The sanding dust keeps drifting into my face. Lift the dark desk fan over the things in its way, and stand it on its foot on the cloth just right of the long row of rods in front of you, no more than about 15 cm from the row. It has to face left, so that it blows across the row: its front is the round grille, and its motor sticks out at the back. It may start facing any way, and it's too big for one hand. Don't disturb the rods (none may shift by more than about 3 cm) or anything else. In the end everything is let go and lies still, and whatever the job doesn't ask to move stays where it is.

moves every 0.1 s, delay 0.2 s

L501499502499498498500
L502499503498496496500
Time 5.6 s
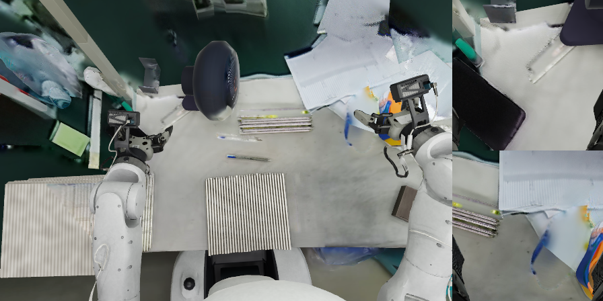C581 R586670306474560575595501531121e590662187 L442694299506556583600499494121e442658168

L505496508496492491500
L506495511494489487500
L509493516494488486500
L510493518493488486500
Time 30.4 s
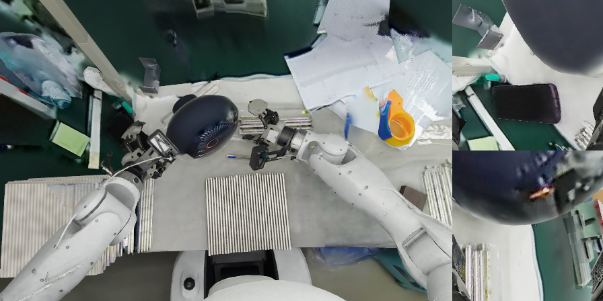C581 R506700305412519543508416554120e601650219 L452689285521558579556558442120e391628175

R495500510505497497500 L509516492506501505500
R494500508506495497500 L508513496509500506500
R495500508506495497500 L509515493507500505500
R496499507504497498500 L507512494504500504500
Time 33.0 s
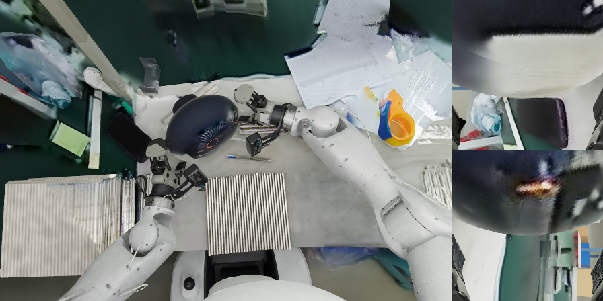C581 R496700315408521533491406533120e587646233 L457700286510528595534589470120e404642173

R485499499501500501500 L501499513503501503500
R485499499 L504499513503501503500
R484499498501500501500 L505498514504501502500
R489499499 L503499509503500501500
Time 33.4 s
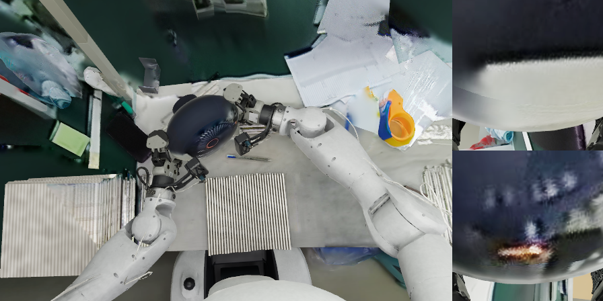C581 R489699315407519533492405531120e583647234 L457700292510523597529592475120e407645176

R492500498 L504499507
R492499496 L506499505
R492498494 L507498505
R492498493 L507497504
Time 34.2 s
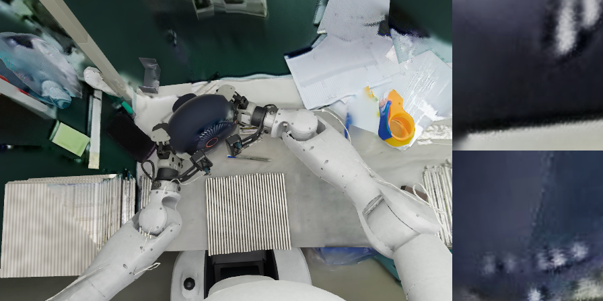C581 R486700315408519535492405531122e581647234 L459700296508522597528593477121e410648180

R487496489500497502500 L510495502
R487496489500497502500 L511495501
R487496489500497502500 L511495501501503499500
R487496489500497502500 L511495501501503499500
R487496489500497502500 L511495501
R487496489500497502500 L511495501
R487496488500497502500 L511495501
R487496488500497502500 L511495501
R487496488500496502500 L511495501
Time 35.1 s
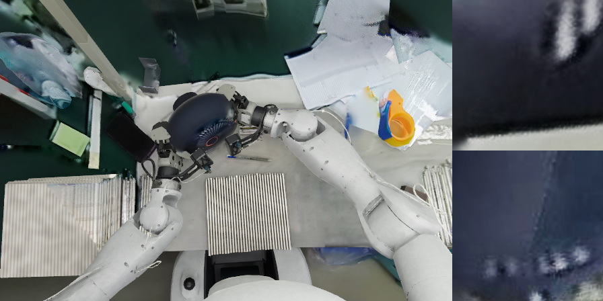C581 R486700315409519536492405531122e581648234 L459701297507522597528593477121e411648180

R487496488500496502500 L511495501
R487496488500496501500 L511495501
R487496488500497501500 L511495501
R487496488500497502500 L511495501
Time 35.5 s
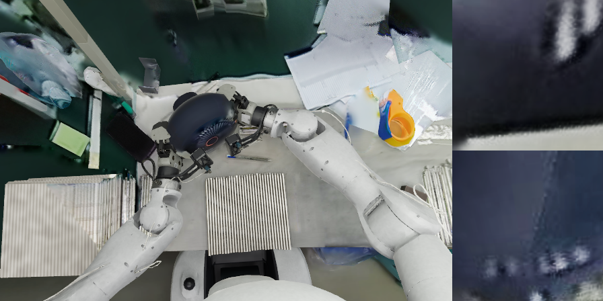C581 R486700315409519536492405531122e581648234 L459701297507522597528593477121e411648180

R487496488500496502500 L511495501
R487496488500496502500 L511495501
R486496488500496502500 L511495501
R486496489500496502500 L510495501
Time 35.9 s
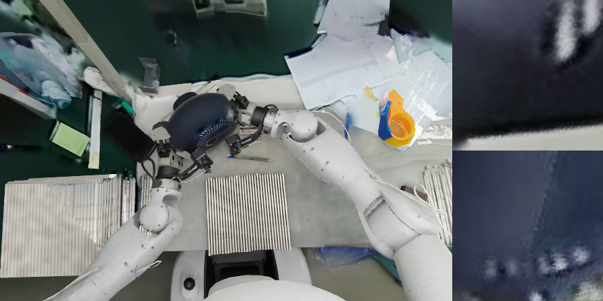C581 R486700315409519537492405531122e581648234 L459701297507522597528593477121e411648180

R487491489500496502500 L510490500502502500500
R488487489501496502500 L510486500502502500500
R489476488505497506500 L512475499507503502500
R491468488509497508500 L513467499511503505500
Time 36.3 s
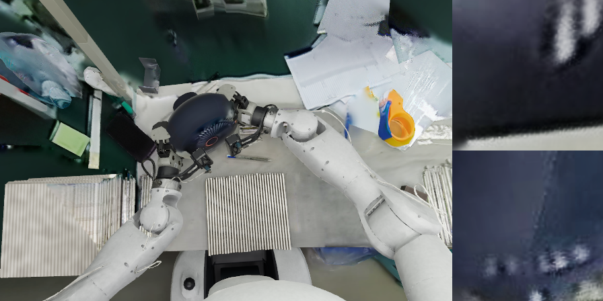C581 R486699315409519536492405530122e583648233 L459699297507522597527594477121e410648180

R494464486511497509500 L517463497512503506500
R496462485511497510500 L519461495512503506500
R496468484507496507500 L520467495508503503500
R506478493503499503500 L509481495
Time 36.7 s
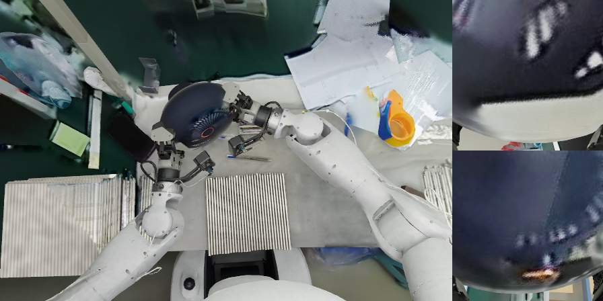C581 R485686311407504535502401516122e587648231 L463686296508507599517598492121e409647179

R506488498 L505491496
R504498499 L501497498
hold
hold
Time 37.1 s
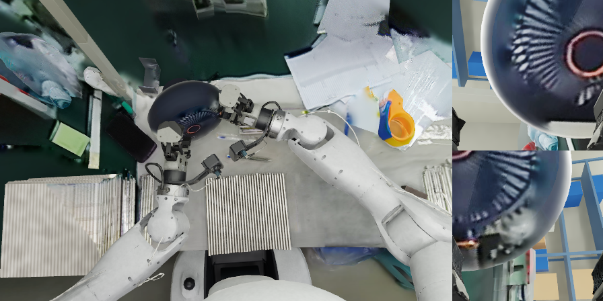C581 R486681309406501534504401513122e591648230 L465681295508505600517598493121e409647179

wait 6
R505504501498501499500 L493505498499501499500
R510508501497502499500 L487511497497502499500
R511513505496504498500 L476517499495503498500
R508516509496505497500 L468518502494503497500
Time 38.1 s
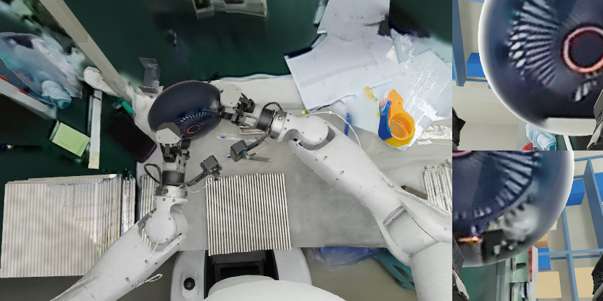C581 R489682309407502536504401516122e592648229 L464683294511507599518598491121e407645178

R505514509496504498500 L469516503494502499500
R498515514495504498500 L471514507494503498500
R491516519495504498500 L471515512493504497500
R490510516497503499500 L474509513496502499500
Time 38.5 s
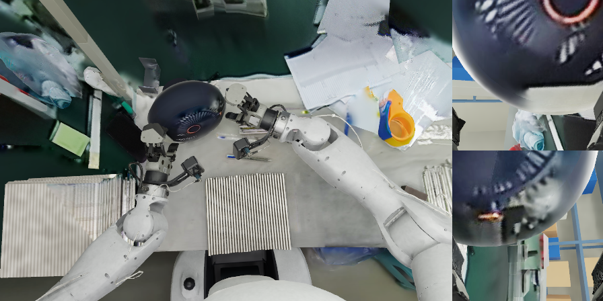C581 R491689313409508541501403522122e590648229 L454691294517516597522596480121e401640178

R486512516496503498500 L481510519496502499500
R482518519495504497500 L485516525493504497500
R483512514497503498500 L486509522496502498500
R486510508498502499500 L492506521498501498500
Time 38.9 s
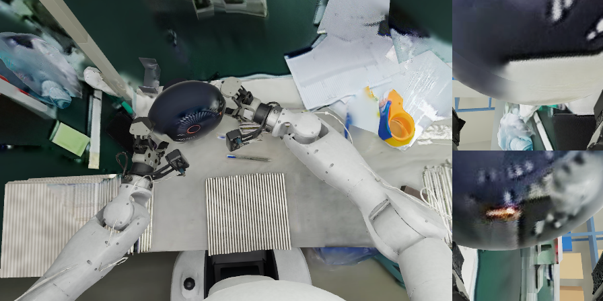C581 R487695321412514546500404529122e582648233 L446698301523525594524592470121e399638182

R489513507497502499500 L500511522496502498500
R484508503 L504504521501500500500
R480499499 L510496517507500503500
R481496497 L514498510505500502500
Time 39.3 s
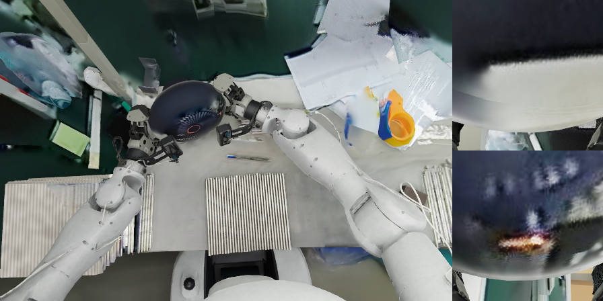C581 R482700324414517548499405532122e573647235 L444700309524526593524592468121e401640187

R485498495 L512499507e510508503
R488498495 L511498506
R486496494 L510496506
R491495493 L512495504
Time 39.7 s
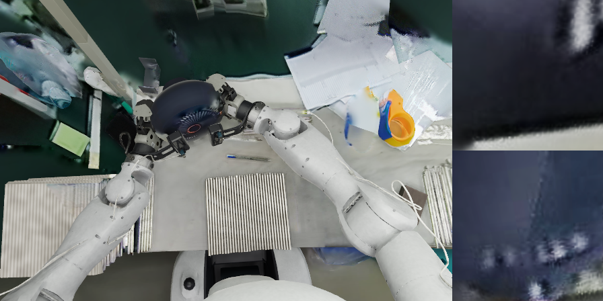C581 R479700324415518549499405532122e570647235 L448701311523524594522593471121e404642189

R495495491 L515495503501502499500
R504495489 L524495501501505498500
R510496488501498502500 L531495500502507498500
R514496486501497503500 L536495497502509497500
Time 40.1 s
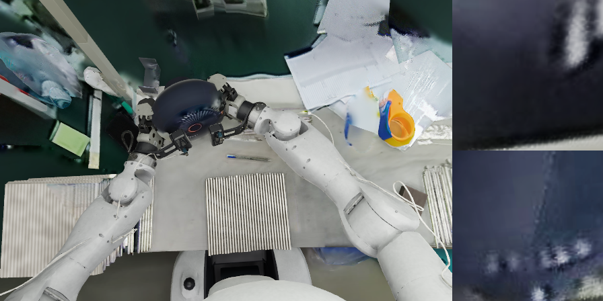C581 R481700323415518550499405533122e573648234 L450701312523524594521593471121e406643190

R515496483501496503500 L538495494502510497500
R514497481500496503500 L536495492502509497500
R512497480500497502500 L533495491502508498500
R506497483 L528495492501506498500
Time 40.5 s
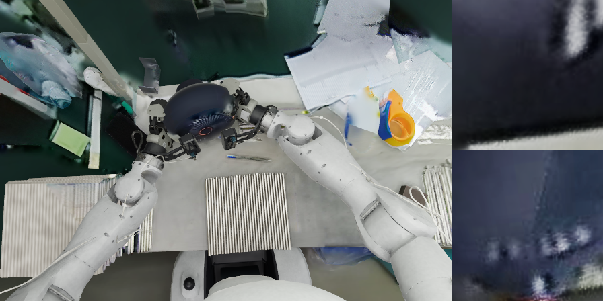C581 R490700319414516549501405532122e582649231 L459701310532522592520593470121e407644191

R502497486 L523495493501505498500
R503499492500498504500 L511497492502504496500
R505500497499498506500 L503498491503503495500
R503501499499499505500 L498499494502501496500
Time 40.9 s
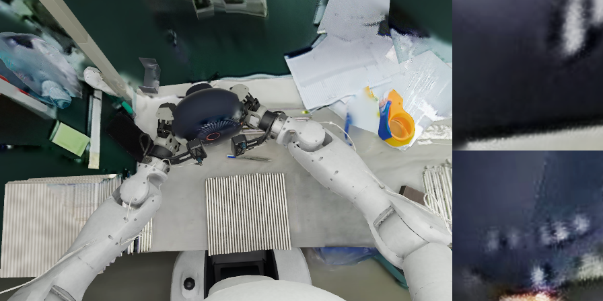C581 R495700316413514548502405532122e587650228 L465700307538521590520593470121e407644190

R505501500500497503500 L493501496500502497500
R507502500500496502500 L492501497499503498500
R508501503500497501500 L491502497499502499500
R505499502501497501500 L494501497
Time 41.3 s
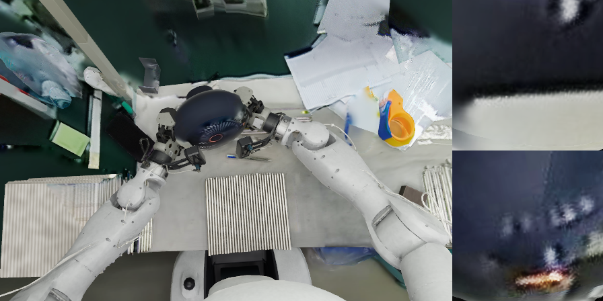C581 R497701315411510544506406533122e586650229 L464700304542518589524592470121e406644189

R505499501501496501500 L494502497499502499500
R506500500500496501500 L495501497498503498500
R506500500501496501500 L494502497498503498500
R503499501501497501500 L496500499
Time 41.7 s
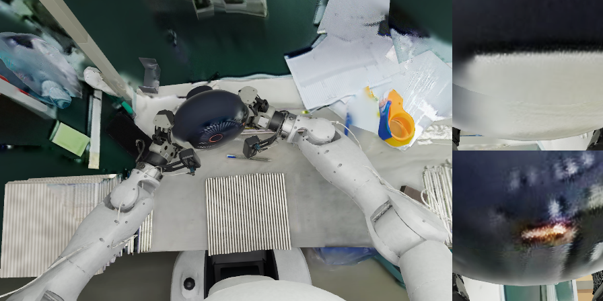C581 R500701315408508539506406534122e585649231 L463701302546519587524591467121e405643188

R500499502 L496501500
R498498501 L498500501
L498500501
L498500501
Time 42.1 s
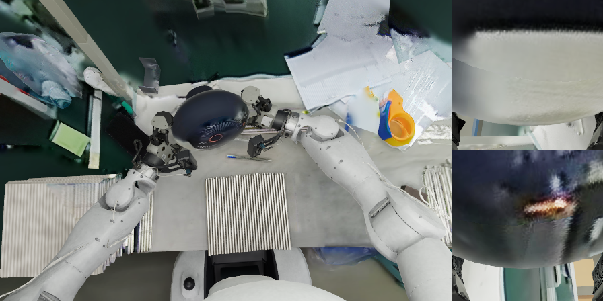C581 R501701315408508537506406533122e584649232 L462701302548519586525591466121e404642188

L498500501
L498500501
L498499501
hold
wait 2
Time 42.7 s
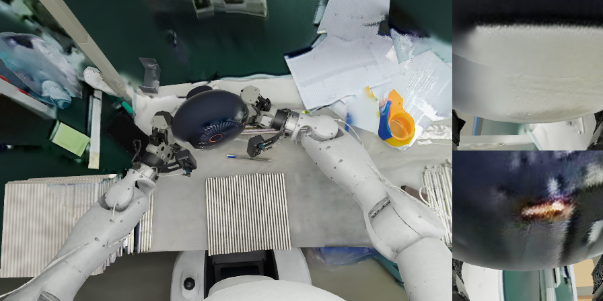C581 R500701315407507537506406533122e583649232 L462701302547519586525591466121e404642188

hold
R492499501 L505498505502500500500
R486498502 L509497509505500501500
R483498502 L511497510505500501500
R488500501 L508499506
R491500499 L507499504
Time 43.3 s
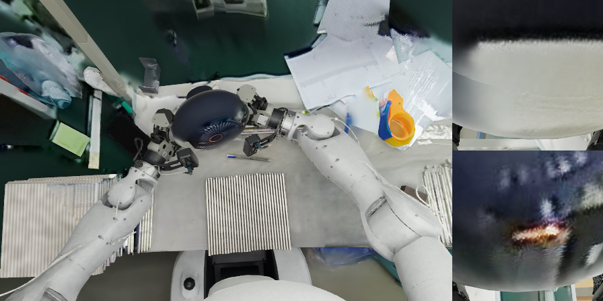C581 R496700315407507537506406533122e581648233 L464700305547515587524593471121e406643189

R492500498 L508499503
R492500497 L509499502
R492499496 L509499502
R490498495 L510498503
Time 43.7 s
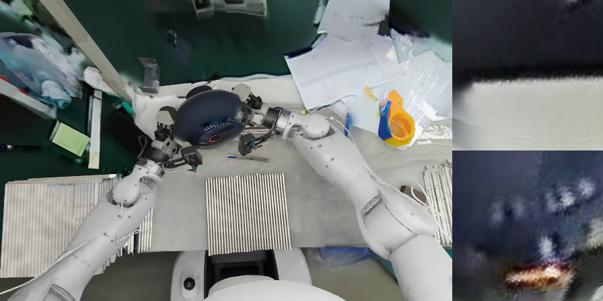C581 R494700316408508538506406533122e580648233 L465700306546515587524593471121e407644190

R489498494 L511497503
R488497494 L512495503
R488497493 L512495502
R489497492 L512495500
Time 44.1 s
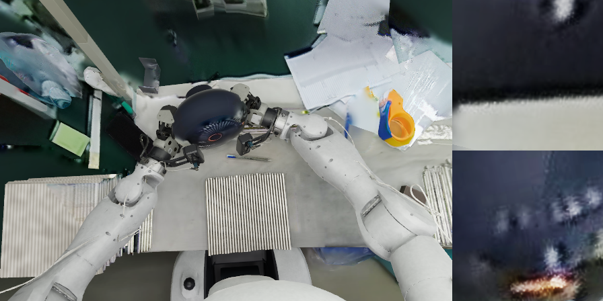C581 R493700316408508539505406533122e580648233 L466701307545516588524593471121e408645191

R489497492 L512495500502502499500
R489497492 L512495499502502499500
R489497492 L513496499502502499500
R489497492 L513496499
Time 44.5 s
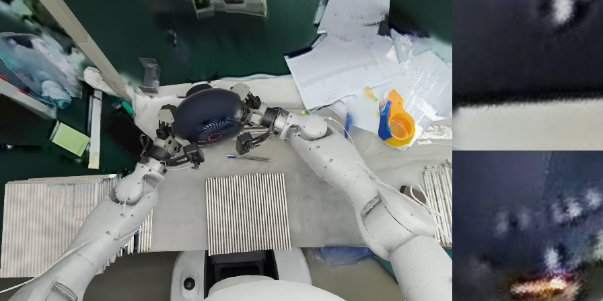C581 R493700317409508540506406533122e580648233 L466701307545516588523593471121e408645191

R489497492 L513496499
R489497492 L513496499
R489497492 L513496499501503499500
R489497492 L513496499501503499500
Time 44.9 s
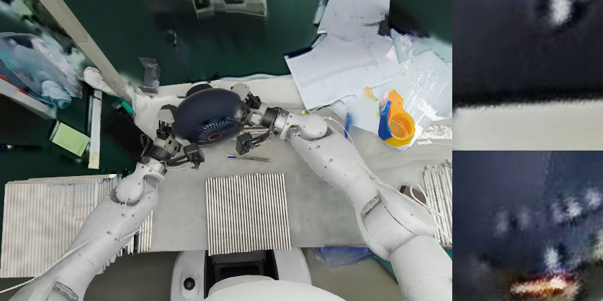C581 R494700317409508540506406533122e580648233 L466701307545515588523593472121e408645191

R489497491 L512496499
R489497491 L512496499
R489497492 L513496499
R488492492501497501500 L513491499
R488487491502497502500 L513486499503502499500
R489478490507497503500 L514477498508502501500
R490473490510497505500 L515471497511503502500
R490481490507497504500 L515479497508503501500
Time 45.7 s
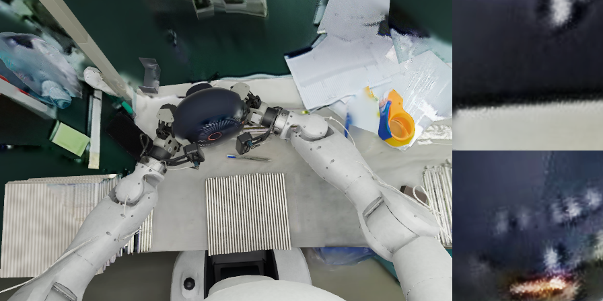C581 R494697317409506540506404529122e582649232 L466698307544513589522594476121e408645191

R489491491502497502500 L515489498503503499500
R489494491500497502500 L514493498501503498500
R489494492501497502500 L514493499502503498500
R489494492501497502500 L514492499502503498500
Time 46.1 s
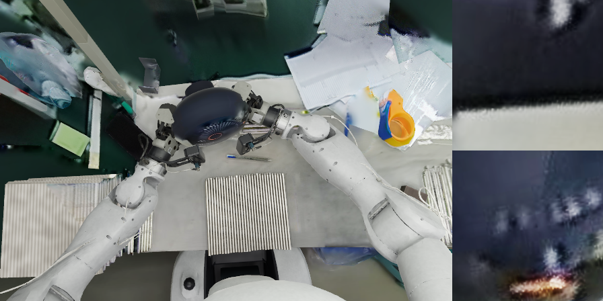C581 R494694316409503540508403524122e584649231 L466694307544510589520596480121e407644190

R488494492501497502500 L514493499502503498500
R488494492500497502500 L514493499501503498500
R488494492500497502500 L514492499501503498500
R488493492501497502500 L514492499502503499500
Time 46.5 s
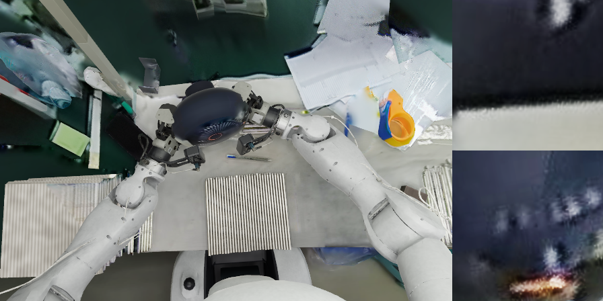C581 R494694316408503540508403524122e584649231 L466694307544509589520596480121e407644190

R488493493501497502500 L514492499502503499500
R488493492501497502500 L514492499502502498500
R488494492501497502500 L514492499502502498500
R488494493501497502500 L514492499502503498500
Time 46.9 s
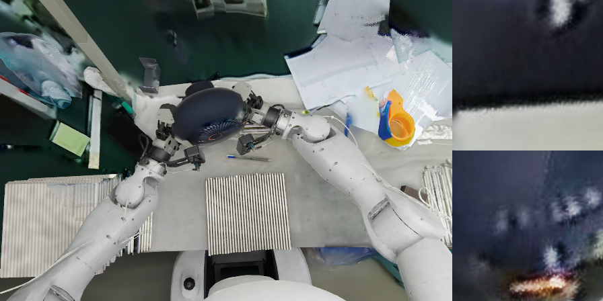C581 R494694316408502540508403524122e584649231 L466694307544509589519596480121e407644190

R488494492500497502500 L514492499501503498500
R488493493500497501500 L514492499501503498500
R488493493501497501500 L514491499502503498500
R488493493501497502500 L514491499502503499500
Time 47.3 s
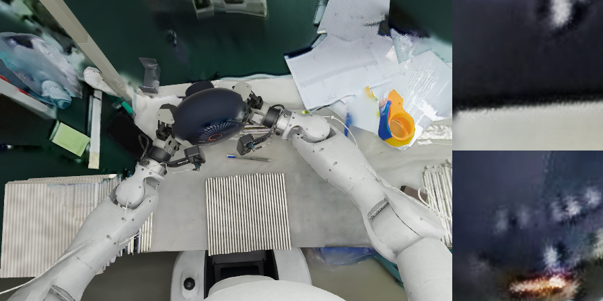C581 R494694316408503540508403524122e584649232 L466695307544510589520596480121e407644190

R488493492501497502500 L513491499502503499500
R488493492501497502500 L513492499502503499500
R488493492501497502500 L513492499502503498500
R488494492501497502500 L513492499502503498500
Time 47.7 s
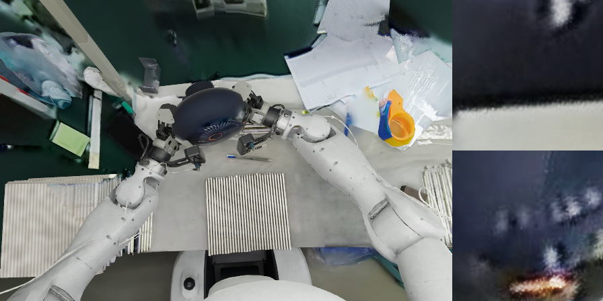C581 R494694316408503540508403524122e584649231 L466694307544510589520596480121e407644190

R490486491503497502500 L515484498504503499500
R491478490505497503500 L517476497506503500500
R494473488504497503500 L519472494505503500500
R495473485502497502500 L521472492503503499500
R498476483501498502500 L523474491502504499500
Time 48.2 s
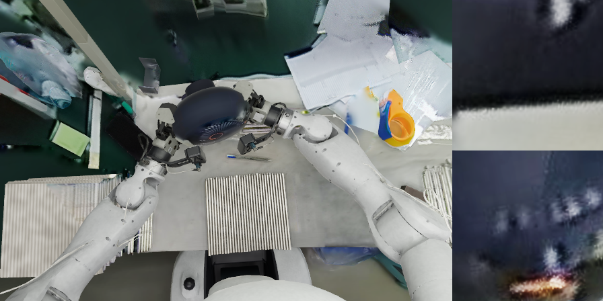C581 R495689316409500540509403521122e588648230 L467689307544507590518597484121e405643189

R500479482 L525477490502505499500
R504485478501499502500 L528483488502506498500
R507488476501501501500 L531487487502508498500
R512491471500503501500 L536490483501510498500
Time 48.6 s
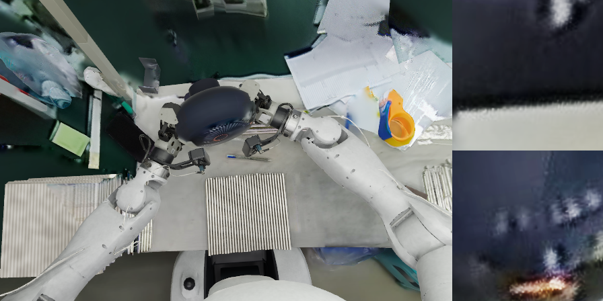C581 R499682312409499542510402519122e598648225 L471683304545506589518597484121e403642188

R516491468501504502500 L540489480501511498500
R510493473 L534491484502509499500
R510493474501502502500 L534492484501509498500
R515492471500505501500 L538490482501511498500
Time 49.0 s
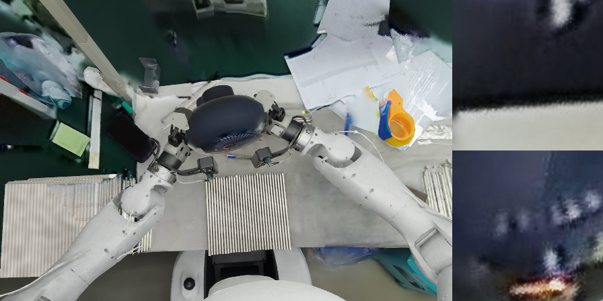C581 R508681305413499550511402519122e609647217 L480682299553506585516597483121e403641188

R516492470500504501500 L540491481501511498500
R517493470501505502500 L541491481502512498500
R518494469501507502500 L542492480501514498500
R517495468500507502500 L541493480501514498500
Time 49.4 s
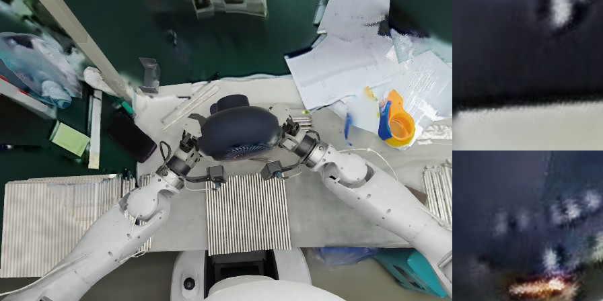C581 R518681297419499559513402517122e618643208 L489681294561506579514597481121e404642188

R517494468500507501500 L542493480501514497500
R518494468500508501500 L543493480501515497500
R517494468500509502500e514489474 L543492480501515498500
R517495468501508502500e512490475 L543492479501515498500
